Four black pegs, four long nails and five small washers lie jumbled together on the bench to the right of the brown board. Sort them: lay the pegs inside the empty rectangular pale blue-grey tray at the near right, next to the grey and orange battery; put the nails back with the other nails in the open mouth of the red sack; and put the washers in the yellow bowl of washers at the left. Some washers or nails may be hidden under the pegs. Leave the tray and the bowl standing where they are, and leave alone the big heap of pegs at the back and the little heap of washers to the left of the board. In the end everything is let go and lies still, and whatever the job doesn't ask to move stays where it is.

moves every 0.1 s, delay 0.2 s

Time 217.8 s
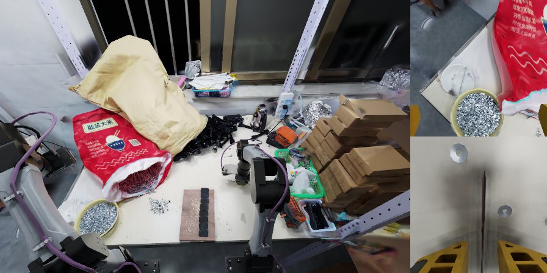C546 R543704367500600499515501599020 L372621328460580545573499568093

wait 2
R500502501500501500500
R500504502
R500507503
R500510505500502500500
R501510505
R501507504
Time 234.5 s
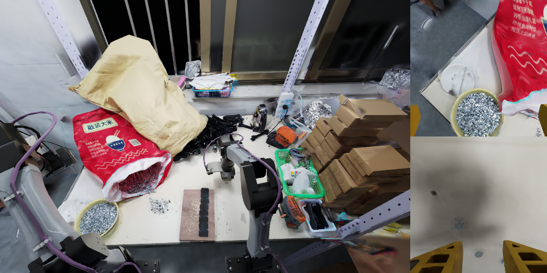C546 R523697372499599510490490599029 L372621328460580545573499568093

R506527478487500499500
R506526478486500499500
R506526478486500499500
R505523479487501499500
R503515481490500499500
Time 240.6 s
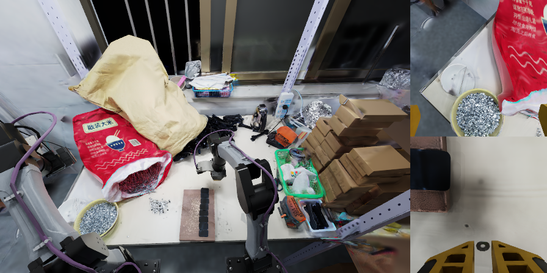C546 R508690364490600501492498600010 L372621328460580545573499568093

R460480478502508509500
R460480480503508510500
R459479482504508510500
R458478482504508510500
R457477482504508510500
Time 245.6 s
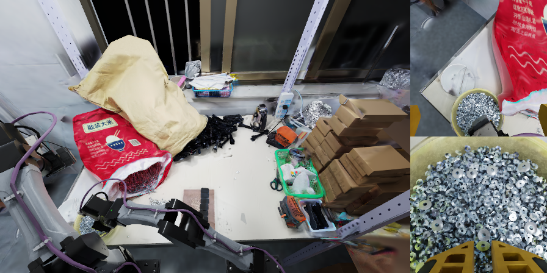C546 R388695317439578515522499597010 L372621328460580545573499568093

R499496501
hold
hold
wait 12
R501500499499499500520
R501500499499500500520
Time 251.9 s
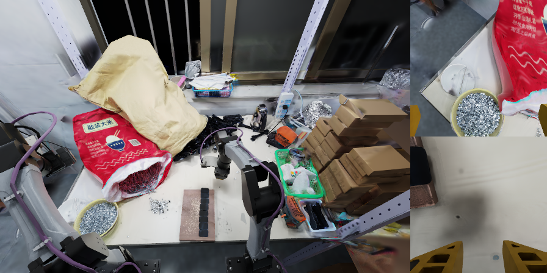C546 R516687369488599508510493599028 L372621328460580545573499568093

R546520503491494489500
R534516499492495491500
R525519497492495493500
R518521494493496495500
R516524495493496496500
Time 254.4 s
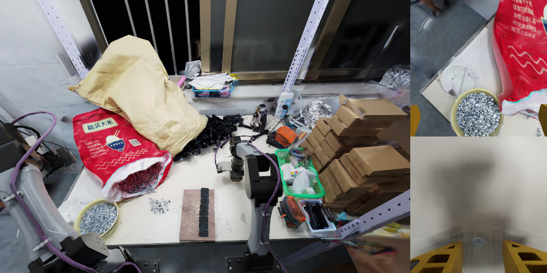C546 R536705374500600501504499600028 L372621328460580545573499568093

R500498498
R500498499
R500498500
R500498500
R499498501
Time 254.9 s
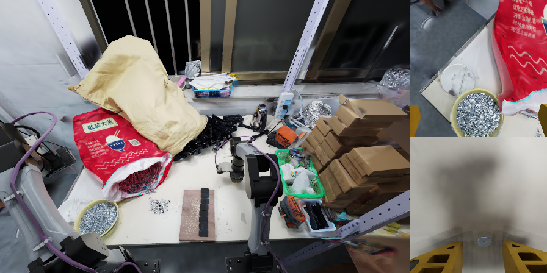C546 R536705372500600499504501600028 L372621328460580545573499568093

R499498501
R499498501
R499498501
R499498501
R499498501
R499498501
R499498501
R500498501
hold
R501501502
R502504503
R503506504
R504509505
R503509506
R502509506
R501509505
R501509505
R501509505
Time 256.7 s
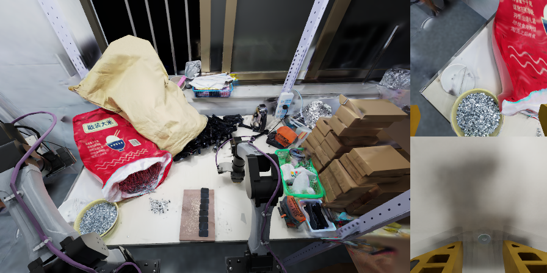C546 R537705372500600499504501600028 L372621328460580545573499568093

R501509505
R501507505
R500503504
R500503504
R500503504501500500478
R500503504501500500478
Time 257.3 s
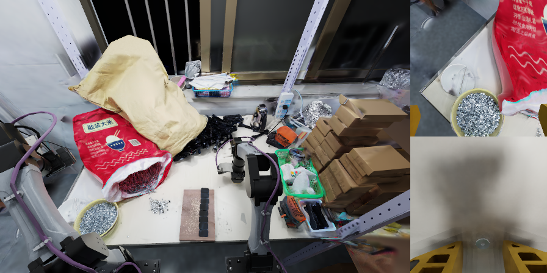C546 R537707373500600498504502600028 L372621328460580545573499568093

R500503501500500500490
R500503499
R500503499
R500502499
R500503499
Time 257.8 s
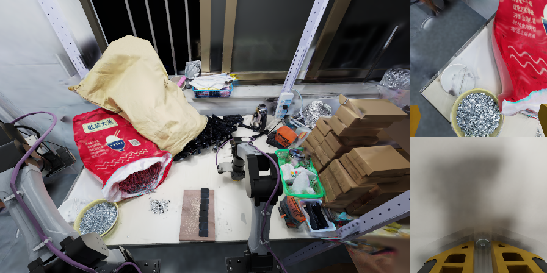C546 R537707374500600500504500600010 L372621328460580545573499568093

R500503499
R500503499
R500503499
R500503499
R500503499
R500502499
R500503499
R500488499
R500474499
R497452498499500502500
R493434495500501504500
R481439486500501505500
R468447476500502507500
R459456472500502509500
R450466471500503510500
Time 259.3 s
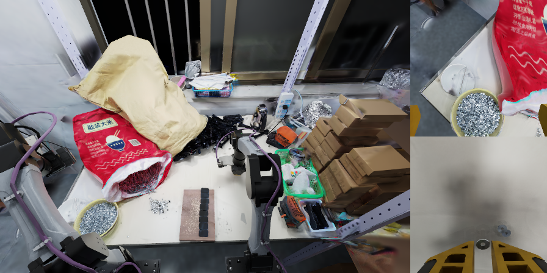C546 R537695376500600501504499600010 L372621328460580545573499568093

R449475470500504510500
R450480469499505510500
R451482471500505511500
R450480474502506511500
R450480476503506512500
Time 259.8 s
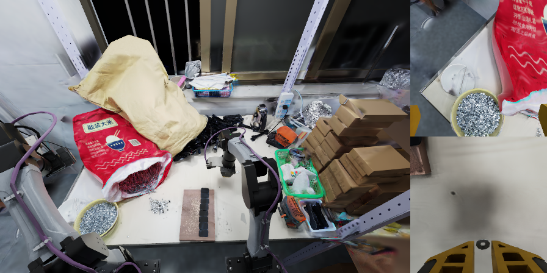C546 R522690369494600501503499600010 L372621328460580545573499568093

R448479480505506512500
R448479481505506513500
R449480481504506513500
R449479481504506513500
R448479481504506514500
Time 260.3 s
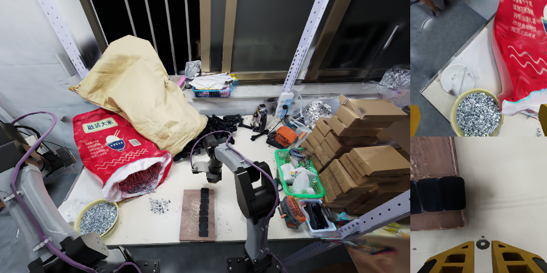C546 R503689360487599501506500600010 L372621328460580545573499568093

R448479481504506514500
R448478480504506514500
R448478481504506514500
R448477481504506514500
R448477481503506515500
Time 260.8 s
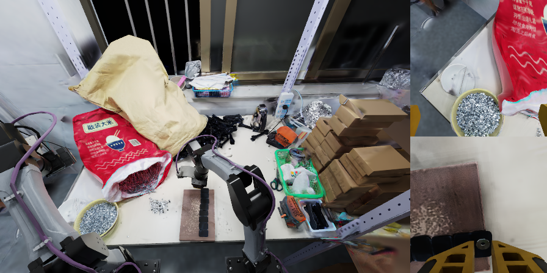C546 R486688354480598503508499600010 L372621328460580545573499568093

R448477481503506515500
R449477481503506515500
R448477481503505515500
R447478482502505515500
R446478483502505515500
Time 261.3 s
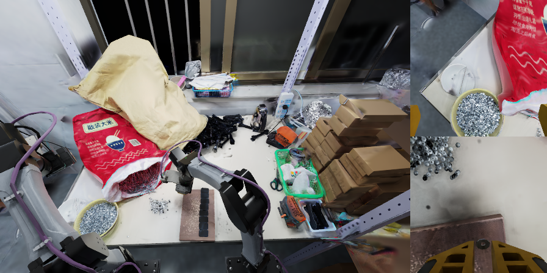C546 R469687347473596506512497599010 L372621328460580545573499568093

R445479485502505515500
R442480486502505515500
R442481487502505514500
R443481487502505514500
R443480487503505514500
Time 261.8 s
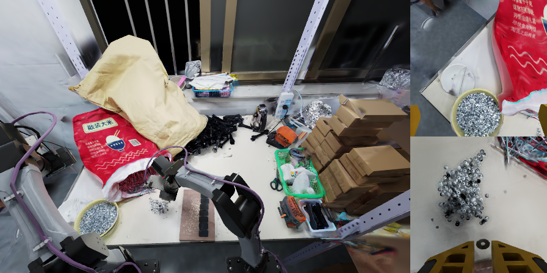C546 R452686339465593508514497599010 L372621328460580545573499568093

R444479488503505514500
R444479488503505514500
R444478488503506514500
R444478489504506514500
R444478488504506514500
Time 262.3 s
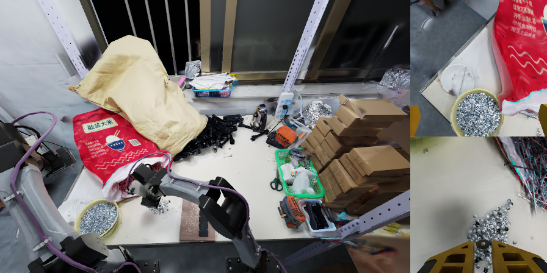C546 R434685332457590508515499599010 L372621328460580545573499568093

R444478488503505514500
R444478487503505514500
R444477487503505514500
R445477486503505515500
R445477486502505515500
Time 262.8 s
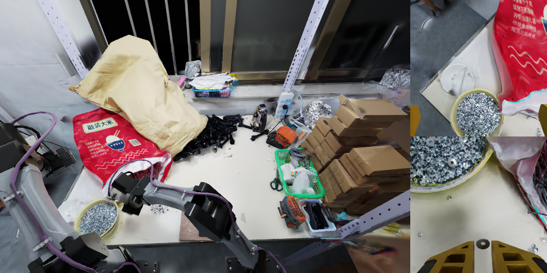C546 R417685327450586511518498598010 L372621328460580545573499568093

R446482486502505514500
R447488486502505514500
R452491487502505513500
R462490490502504511500
R468490493502504511500
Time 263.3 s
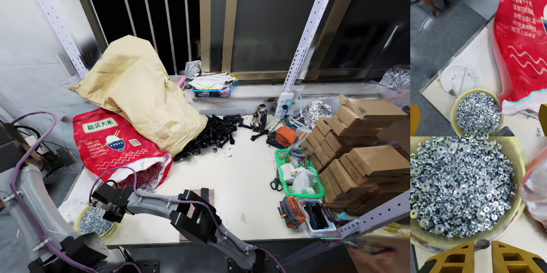C546 R400687321444582513520498598010 L372621328460580545573499568093

R472488497502504510500
R474488498502503510500
R474489496502503510500
R478487495502502509500
R479485495502502509500
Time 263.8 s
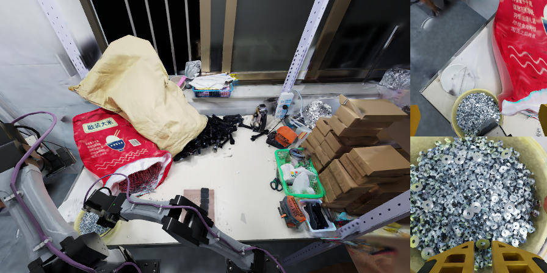C546 R394692319443581514521498598010 L372621328460580545573499568093

R479483496502502510500
R480484497502502510500
R480485497501502510500
R481486497501502509500
R482486496501502509500
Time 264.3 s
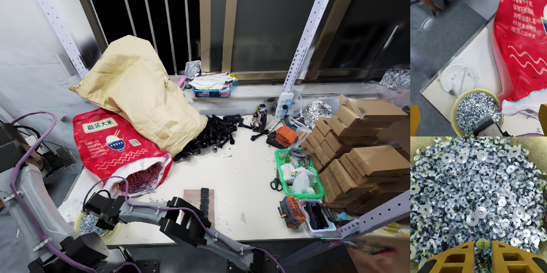C546 R392695318443581515522498598010 L372621328460580545573499568093

R483485496501502508500
R485485496501501508500
R485485496501501508500
R486485496501501507500
R486485496501501507500
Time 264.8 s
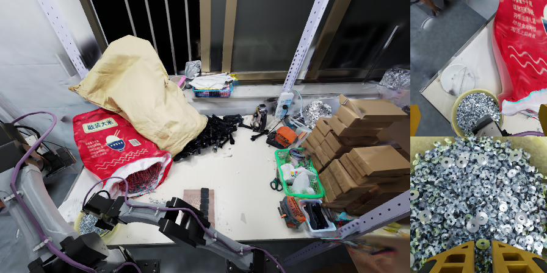C546 R391696318442580515522498597010 L372621328460580545573499568093

R486485496501501507500
R487485497501501507500
R490486498501501506500
R494490501501501504500
R497493502
R499494502
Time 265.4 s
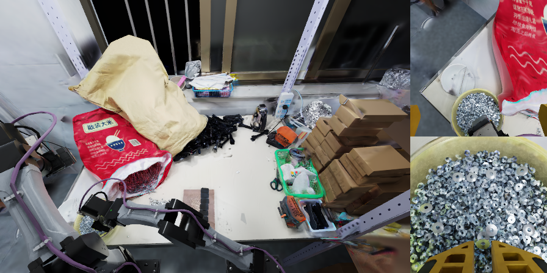C546 R388694317438577515523499597010 L372621328460580545573499568093

R500496502
R501498501
R501499501
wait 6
R501499500500500500520
R501499499500500500520
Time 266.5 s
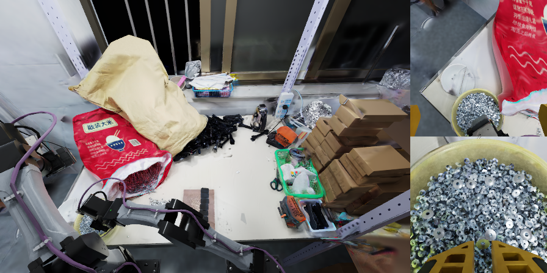C546 R387693317437576516523498597010 L372621328460580545573499568093

R501499499500500500513
hold
hold
hold
R507489503
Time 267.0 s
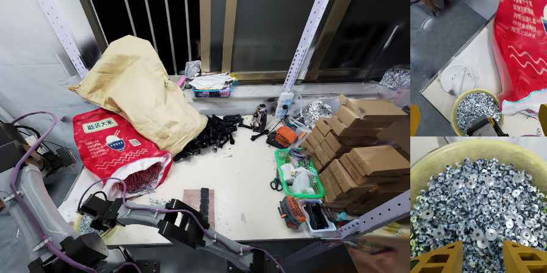C546 R387693317437576516523498597029 L372621328460580545573499568093

R512478505
R529467512497503499500
R543455518495505499500
R551460523491510498500
R550472525487513498500
R548491519484514497500
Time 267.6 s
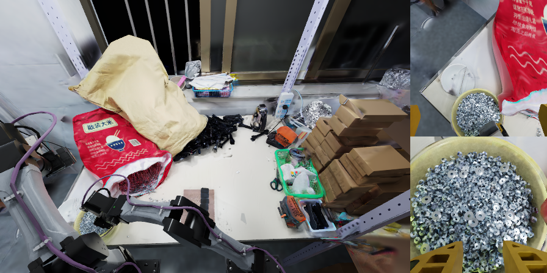C546 R394686320439577518527499596029 L372621328460580545573499568093

R549507511482513494500
R549512508481513493500
R548506508481513495500
R547499510482514497500
R548496511482515497500
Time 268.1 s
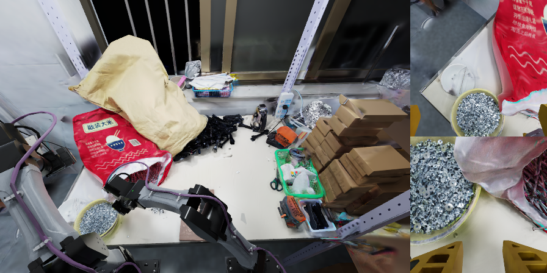C546 R412683330445581519546510588029 L372621328460580545573499568093

R547497510483515497500
R548500509482515496500
R549503507482515495500
R549504507482515495500
R550503506483515495500
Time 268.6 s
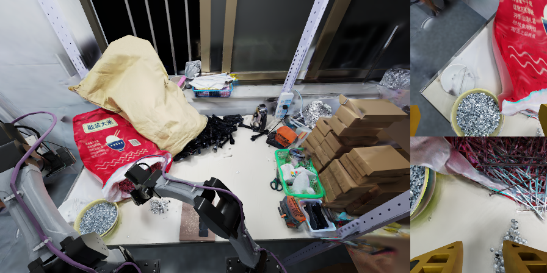C546 R429683338450585518564521574029 L372621328460580545573499568093

R550503505483516495500
R550503505483516495500
R550503505483516495500
R550504504483516495500
R550504503483516495500
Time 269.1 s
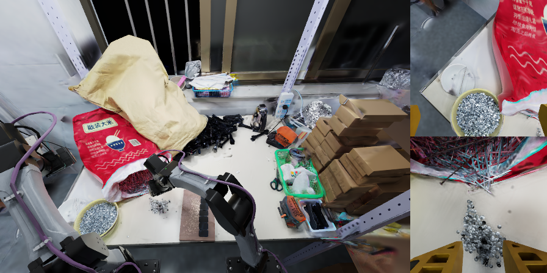C546 R447684346458589517579527554029 L372621328460580545573499568093

R550504502483517495500
R550504501483517495500
R550504501483517495500
R550504500484517495500
R550504499484517495500
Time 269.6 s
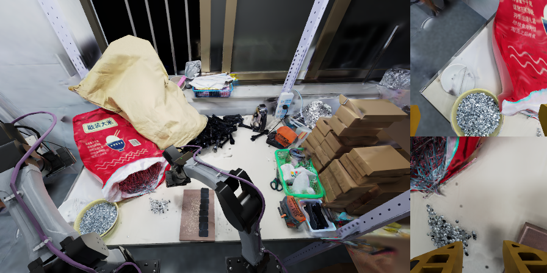C546 R464686354465592515591529531029 L372621328460580545573499568093

R549504498484517495500
R549503499484517495500
R548503499485518495500
R547502499485518495500
R546502500486518495500
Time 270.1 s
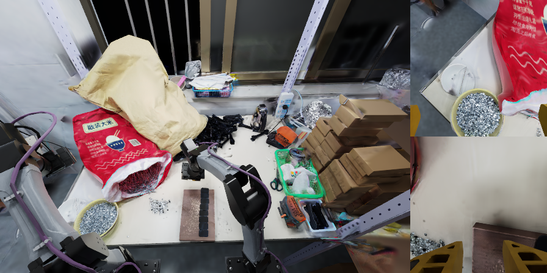C546 R480687360472595514596527508029 L372621328460580545573499568093

R546502502486518495500
R546501504487519495500
R545503505487519495500
R545507504487519494500
R546511504486519492500
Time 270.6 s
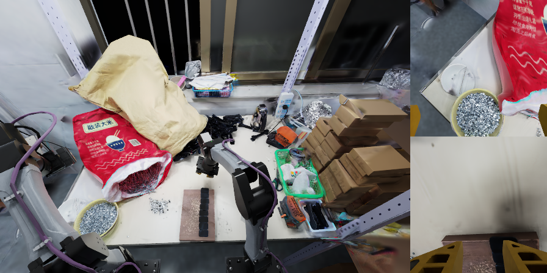C546 R498687365478597511595524482029 L372621328460580545573499568093

R547513504485520492500
R548513504486520491500
R548512503486520492500
R548511502486520492500
R547511502486520492500
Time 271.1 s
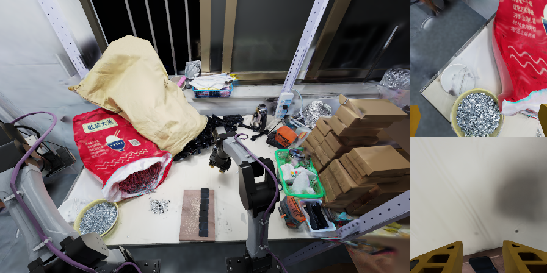C546 R516687374485598510588518455029 L372621328460580545573499568093

R547514501487521492500
R547517499487521492500
R543524497487519492500
R537527496487516493500
R528526493488513494500
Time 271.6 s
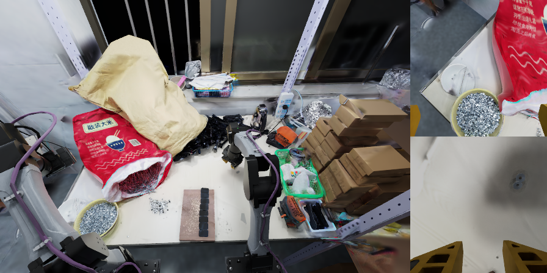C546 R533689380494599509574511434029 L372621328460580545573499568093

R520526491489508496500
R514524490491505498500
R511523491492503498500
R509523491493502499500
R508525489492502499500
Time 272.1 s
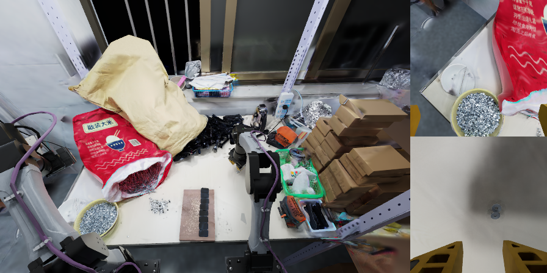C546 R541695382498600505566505425029 L372621328460580545573499568093

R507526487491501499500
R506527485491501499500
R505525484491501499500
R505524484491501499500
R505523485491501499500
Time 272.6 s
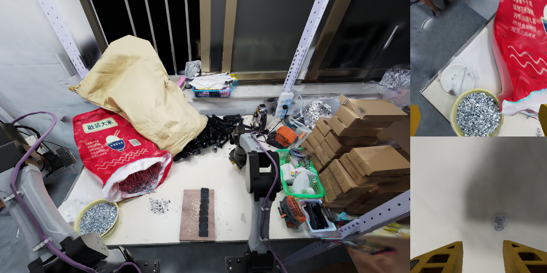C546 R542698383499600506565506425029 L372621328460580545573499568093

R505522484491501499500
R505522483490501499500
R505520483490501499500
R505519484491501499500
R505518484491501499500
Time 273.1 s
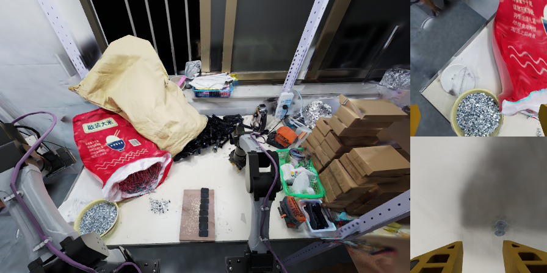C546 R542700383499600507565506425029 L372621328460580545573499568093

R505517483491501499500
R505517483490501499500
R505517482490501499500
R505515484491501499500
R504509485493501499500
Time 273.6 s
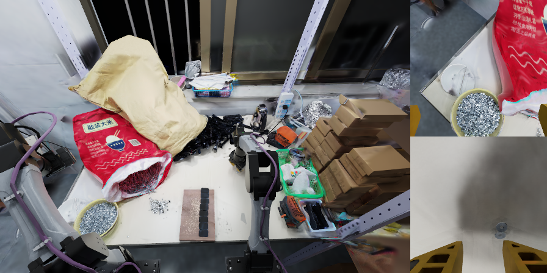C546 R542702383499600506565505425029 L372621328460580545573499568093

R503503489495500499500
R501500493497500499500
R500499496
R500499498
hold
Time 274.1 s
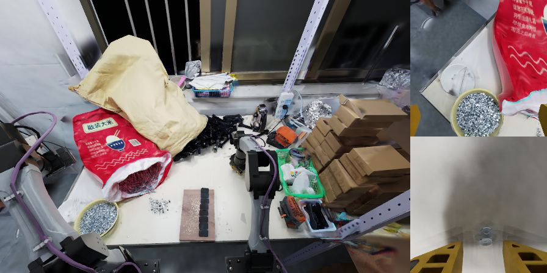C546 R543705380500600499565500424029 L372621328460580545573499568093

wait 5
R499502501
R498505501
R498508501
R498510501
R498508503
R498507505
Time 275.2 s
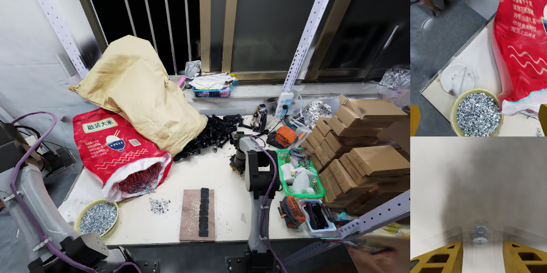C546 R543706378500600497565498424029 L372621328460580545573499568093

R498505507
R498505507
R498505507
R498505507
R498504506
R499504505
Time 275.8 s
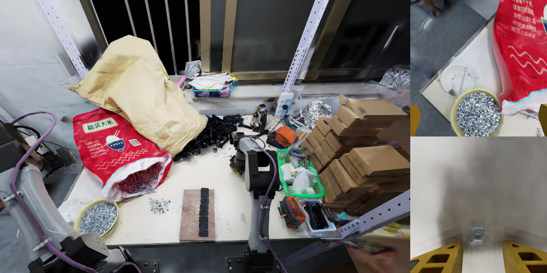C546 R543706378500600497565498424029 L372621328460580545573499568093

R499504505
R499504505502500500478
R499504505502500500478
R500504503501500500489
R500503501
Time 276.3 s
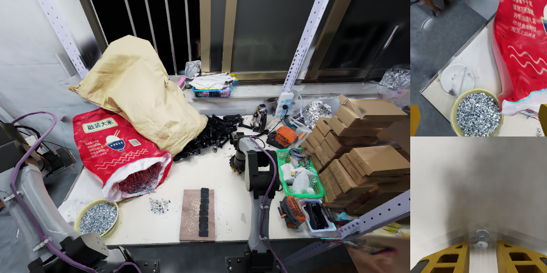C546 R543707379500600498565499424013 L372621328460580545573499568093

R500503501
R500503501
R500503500
R500503500
R500503500
R501503500
R501503500
R500503500
R500503500
R500503500
R500488500
R500474500
R496453499501494502500
R493432497501488504500
R480433490502483506500
R468439481502479507500
R462448476502479508500
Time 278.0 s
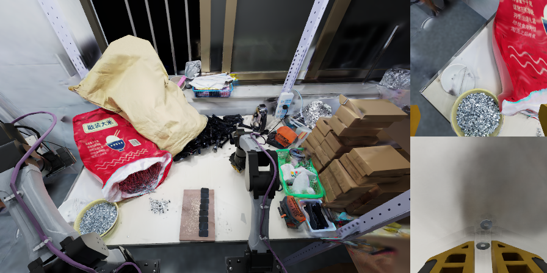C546 R543702380500600498566499425009 L372621328460580545573499568093

R455457474503479510500
R454466471503479510500
R456471471502480510500
R454471476505480511500
R452470480507480512500
